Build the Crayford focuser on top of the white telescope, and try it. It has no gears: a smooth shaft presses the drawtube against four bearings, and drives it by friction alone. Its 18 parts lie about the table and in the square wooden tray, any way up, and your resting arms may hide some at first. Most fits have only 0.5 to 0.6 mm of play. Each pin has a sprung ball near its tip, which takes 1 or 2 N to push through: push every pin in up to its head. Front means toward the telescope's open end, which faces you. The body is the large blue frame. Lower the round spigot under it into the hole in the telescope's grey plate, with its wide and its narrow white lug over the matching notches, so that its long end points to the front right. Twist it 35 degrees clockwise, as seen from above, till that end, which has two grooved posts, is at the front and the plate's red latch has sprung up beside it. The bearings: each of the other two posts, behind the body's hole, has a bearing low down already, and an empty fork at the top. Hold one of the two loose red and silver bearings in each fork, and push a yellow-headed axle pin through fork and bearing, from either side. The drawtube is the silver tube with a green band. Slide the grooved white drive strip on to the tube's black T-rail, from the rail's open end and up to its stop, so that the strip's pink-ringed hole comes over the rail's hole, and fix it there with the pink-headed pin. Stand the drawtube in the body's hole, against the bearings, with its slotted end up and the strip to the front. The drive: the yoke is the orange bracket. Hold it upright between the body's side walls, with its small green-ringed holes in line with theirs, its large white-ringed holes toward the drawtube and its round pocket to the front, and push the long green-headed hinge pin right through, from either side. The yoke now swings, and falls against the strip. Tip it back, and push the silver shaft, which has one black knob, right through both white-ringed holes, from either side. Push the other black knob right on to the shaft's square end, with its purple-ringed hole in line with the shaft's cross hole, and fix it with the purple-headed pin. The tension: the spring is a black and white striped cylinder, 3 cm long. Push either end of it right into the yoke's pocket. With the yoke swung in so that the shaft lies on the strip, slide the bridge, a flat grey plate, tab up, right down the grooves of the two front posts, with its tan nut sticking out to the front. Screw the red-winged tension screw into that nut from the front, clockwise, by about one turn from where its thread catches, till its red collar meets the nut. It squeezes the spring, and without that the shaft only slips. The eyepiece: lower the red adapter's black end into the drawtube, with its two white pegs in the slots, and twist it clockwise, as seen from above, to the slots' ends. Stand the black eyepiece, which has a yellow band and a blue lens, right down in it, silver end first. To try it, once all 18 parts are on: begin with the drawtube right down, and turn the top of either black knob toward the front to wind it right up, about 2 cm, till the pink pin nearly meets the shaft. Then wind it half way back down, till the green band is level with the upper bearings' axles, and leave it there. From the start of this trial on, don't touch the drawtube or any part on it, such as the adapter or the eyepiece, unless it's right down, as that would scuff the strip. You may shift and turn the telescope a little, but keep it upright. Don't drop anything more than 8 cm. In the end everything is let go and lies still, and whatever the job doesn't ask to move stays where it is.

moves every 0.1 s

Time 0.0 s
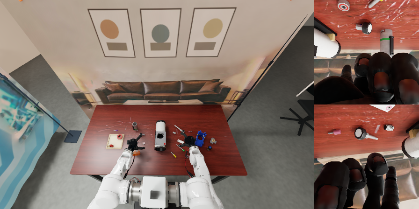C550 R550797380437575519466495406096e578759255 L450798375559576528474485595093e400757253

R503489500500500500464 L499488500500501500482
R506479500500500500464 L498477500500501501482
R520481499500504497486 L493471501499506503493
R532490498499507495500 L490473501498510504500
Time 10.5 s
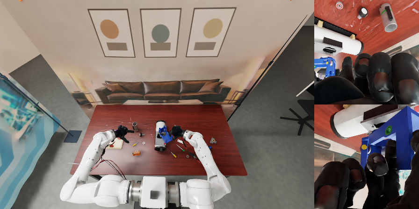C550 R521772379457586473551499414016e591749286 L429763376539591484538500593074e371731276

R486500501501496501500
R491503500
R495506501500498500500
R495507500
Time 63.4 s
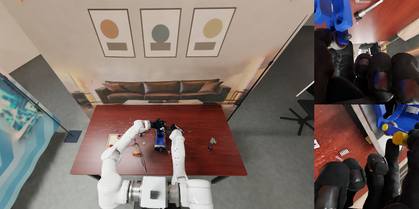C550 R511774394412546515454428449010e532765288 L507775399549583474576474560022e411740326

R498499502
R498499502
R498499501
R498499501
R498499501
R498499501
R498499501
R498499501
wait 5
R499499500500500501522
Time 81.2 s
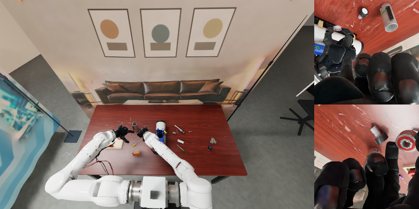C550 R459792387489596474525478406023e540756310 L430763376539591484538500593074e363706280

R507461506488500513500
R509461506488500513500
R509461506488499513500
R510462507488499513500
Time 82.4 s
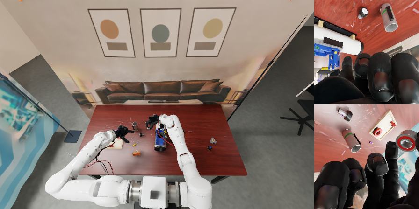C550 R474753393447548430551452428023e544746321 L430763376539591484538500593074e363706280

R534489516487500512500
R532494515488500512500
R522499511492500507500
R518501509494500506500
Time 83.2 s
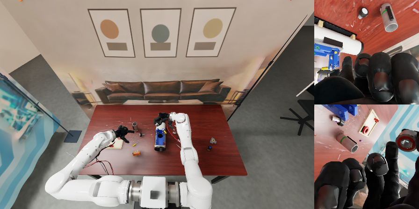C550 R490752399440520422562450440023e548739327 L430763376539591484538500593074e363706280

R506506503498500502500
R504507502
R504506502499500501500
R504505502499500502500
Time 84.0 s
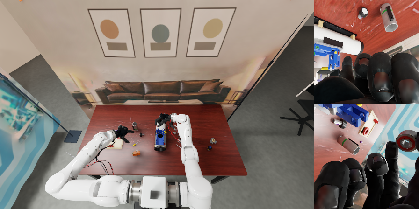C550 R492756400440515421564450442023e548738328 L430763376539591484538500593074e363706280

hold
hold
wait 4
L500505501499496501460
L501509501499492502460
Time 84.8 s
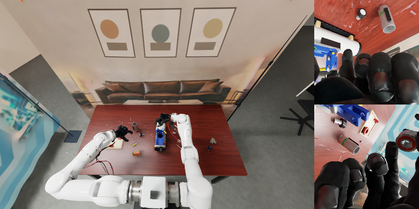C550 R492756400440516421564450441023e549738328 L430764377539591486534501594043e364706280

L504516500499489502474
L505521499499488503495
L506525499498485503500
L508527500498483503500
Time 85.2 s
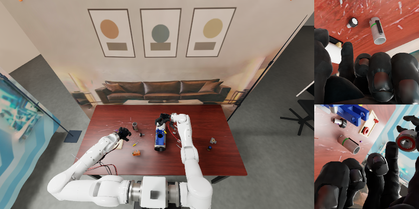C550 R492756400440516421564450441023e549738328 L429772378535593493513503599027e364711279

L509528500499483503500
L511526501499483502500
L511527502499483502500
L512527503499483502500
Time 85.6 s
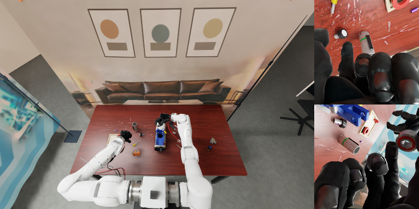C550 R492756400440516421564450441023e549738328 L430784379530596500487504599027e369726280

L512527502499483501500
L511527503499482501500
L509529503499482502500
L511530503499483503500
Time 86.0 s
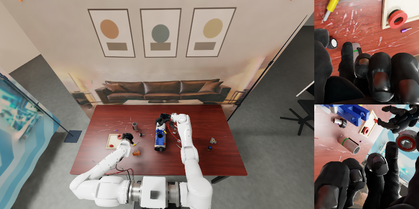C550 R492756400440516421564450441023e549738328 L432795380523597507461502592027e377740284

L510530503498483503500
L510528503498484502500
L509517502499490501500e527527501
L507515502500492501500e527526496
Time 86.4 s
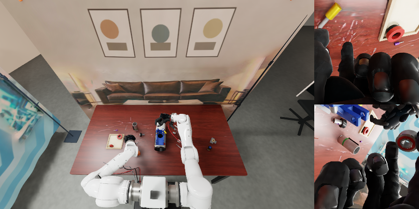C550 R492756400440516421564450441023e549738328 L433803382517598511445501583027e387750287

L505517500499490500500
L505519498498490500500
L505512500499493500500e523518496
L503509501500496500500e523518490
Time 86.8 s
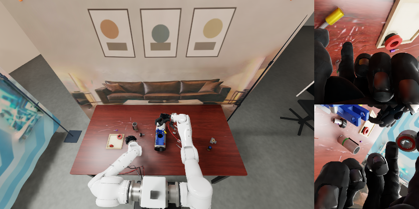C550 R492756400440516421564450441023e549738328 L434808382514598512436500577027e395756287

L503511498499496499500
L502511497499496500500
L501509499499497501500e519512492
L502508499499497501500e523514489
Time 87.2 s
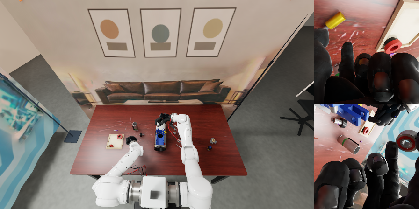C550 R492756400440516421564450441023e549738328 L434811382512599512432499574027e402761284

L503509497499497499500
L503506498
Le506503496
Le505503496
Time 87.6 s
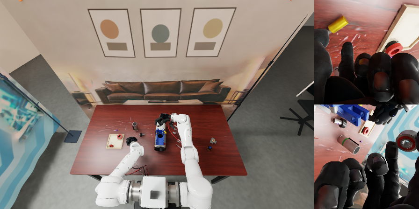C550 R492756400440516421564450441023e549738328 L435813382512599512431500573027e406763282

hold
hold
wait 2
L497507500500503500500
L496513500500505499500
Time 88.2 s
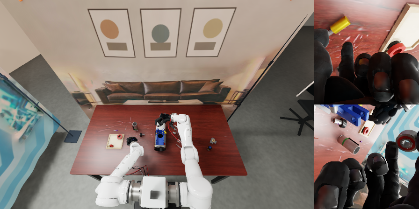C550 R492756400440516421564450441023e549738328 L435815382514598512433501574027e406763281

L494512499499503500500e505503489
L494510499499502501500e509505489
L499510499500502499500
L499509498
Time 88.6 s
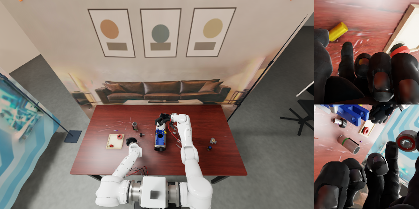C550 R492756400440516421564450441023e549738328 L433819382514598511436501577027e408764278

L498507498
L499507499
L500506499e508504495
L500506499e510504494
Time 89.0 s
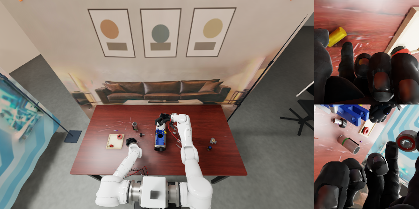C550 R492756400440516421564450441023e549738328 L433821382514598511436500577027e409765277

L501507498
L501507498
L501503499
hold
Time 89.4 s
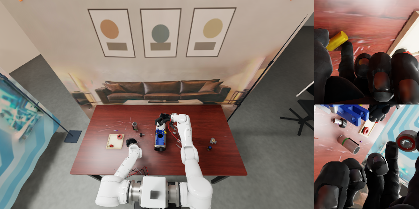C550 R492756400440516421564450441023e549738328 L433822382514598511436500577027e410765276

hold
hold
L501501500499501500490
L501502500499501500490
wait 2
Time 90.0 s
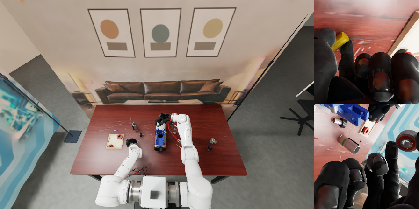C550 R492756400440516421564450441023e549738328 L433823382514598510437501577016e410765276

hold
hold
L500501500500501500491
L500501500500501500491
hold
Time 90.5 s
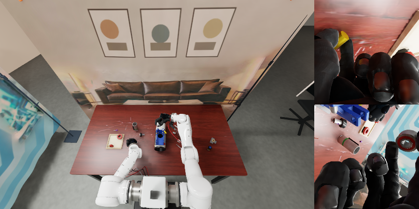C550 R492756400440516421564450441023e549738328 L433823382514598510437501578011e410765276

hold
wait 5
L501490499
L501481499
L508475502498500497500
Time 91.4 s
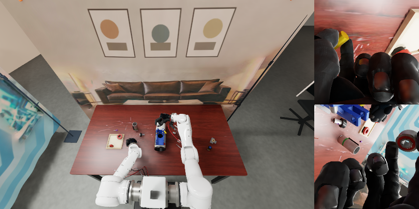C550 R492756400440516421564450441023e549738328 L433820381514599509437502578011e409765276

L513475503495499494500
L517471505492499490500
L519470507490499487500
L521469508490498487500
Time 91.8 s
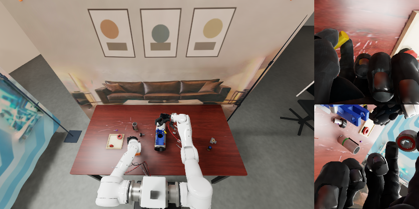C550 R492756400440516421564450441023e549738328 L440811380528596493438524575011e410764283

L521469508490498487500
L523470508490498487500
L522471509490498487500
L523472509490499486500
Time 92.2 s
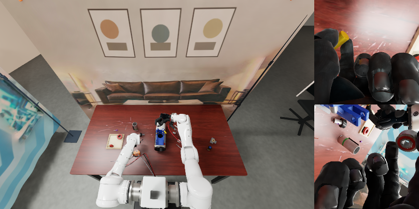C550 R492756400440516421564450441023e549738328 L449802380545586477443548567011e413763294

L522473508489498487500
L522474508489498487500
L524474508489498487500
L523474508489498487500
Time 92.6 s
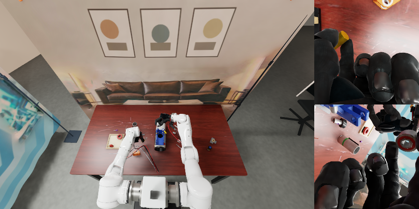C550 R492756400440516421564450441023e549738328 L461793380562569463454570555011e415758306

L515475508489499490500
L511477510489498491500
L514477510489498490500
L517477509489498489500
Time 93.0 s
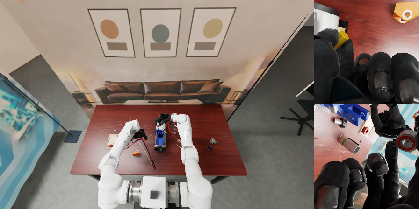C550 R492756400440516421564450441023e549738328 L468784381572550453467586540011e407747318

L519478509489498489500
L520480509489498489500
L522481508489499489500
L517486507493499493500
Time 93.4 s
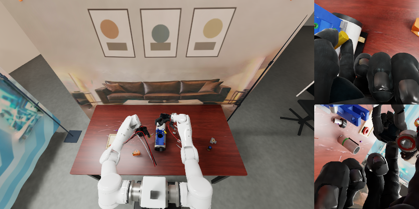C550 R492756400440516421564450441023e549738328 L476777383580530448480595524011e409741325

L510492507497500497500
L508494505499500498500e499488508
L509495504499500498500e497487508
L504496505499500500500
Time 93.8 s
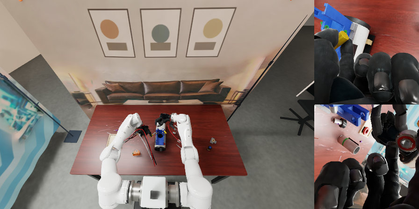C550 R492756400440516421564450441023e549738328 L479775384581526447483596521011e410737328

L503496506499499499500
L504496503
L503497501e499495503
L502497501e498494503
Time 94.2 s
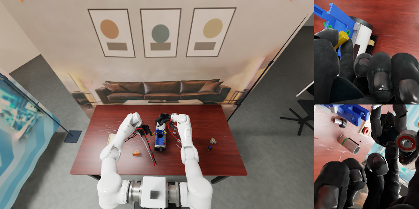C550 R492756400440516421564450441023e549738328 L480775385581524447485597520011e410736329

L499499502
L500499502
L501499501
L501498501
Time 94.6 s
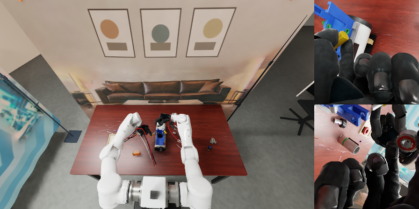C550 R492756400440516421564450441023e549738328 L480775385581525447484597520011e410735329

L501499501
hold
hold
hold
R500510501
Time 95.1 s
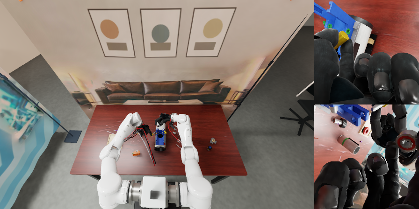C550 R492756400440516422564450441023e549738328 L480774385581525447484597520011e410735329

R500518501499501500500
R499519501
R498511500
R498508500
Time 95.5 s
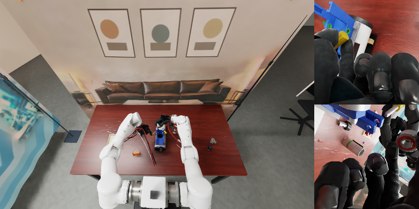C550 R492762401439515422563450441023e548737329 L480775385581525447484597520011e410735329

R499508500
R499509500
R499508500
R498507500
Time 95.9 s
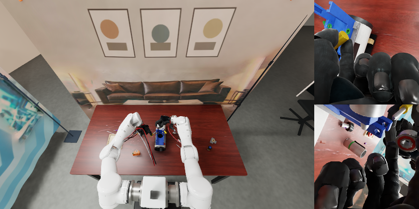C550 R492765401439515422563450441023e548736330 L480775385581525447484597520011e410735329

R499507500
R499507500
R499505500
R498502499
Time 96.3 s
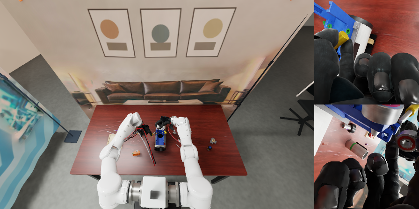C550 R492768401439515422563450441023e548735330 L480775385581525447484597520011e410735329

hold
hold
hold
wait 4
R500502500
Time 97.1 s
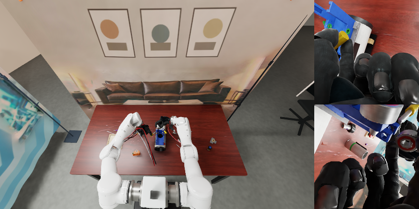C550 R492768401439515422563450441023e547734330 L480775385581525447484597520011e410735329

R500503501
R500504501499499500500
R500502501
R500502501
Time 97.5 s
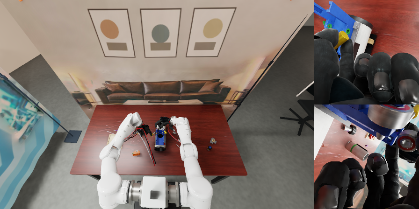C550 R492769401440514421564449442023e547732332 L480775385581525447484597520011e410735329

R500503501
R500503501
R500502501
hold
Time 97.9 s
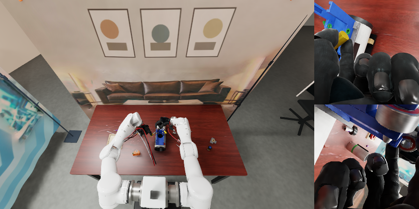C550 R492771401440514421564449442023e546729333 L480775385581525447484597520011e410735329

hold
hold
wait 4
R500503500
R500505500
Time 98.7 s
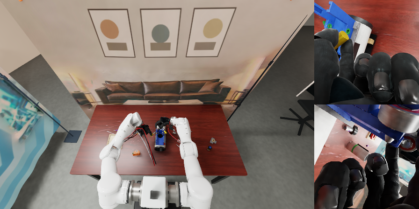C550 R492771401440515421564449442023e546728334 L480775385581525447484597520011e410735329

R500506499
R500506500
R500507500500499501500
R500506498500501500500
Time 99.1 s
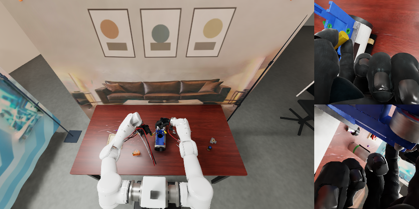C550 R492774401439515422563450441023e546726335 L480775385581525447484597520011e410735329

R500504499
R500502499
hold
hold
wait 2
